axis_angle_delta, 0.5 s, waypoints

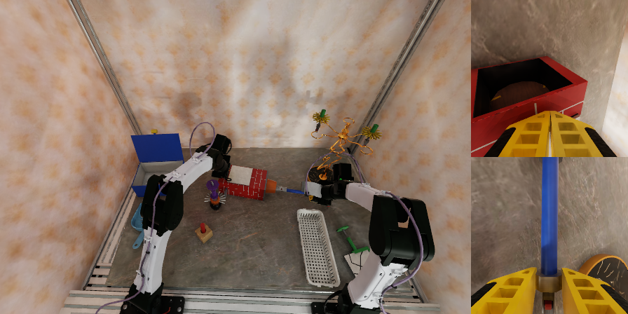R 425 -286 60, 47 34 -81, 88 -14 45, 22. L 515 100 100, 45 -17 -87, 86 -16 48, 0. Camera -86 24 823, 69 3 -72, 4 -100 -1

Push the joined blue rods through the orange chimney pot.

right position: 0.3 -0.2 0.3; rotation: -0.21 -0.54 -0.81 1.0; gripper: 0.8
left position: -1.1 0.2 -2.8; rotation: 0.27 0.96 0.00 4.6
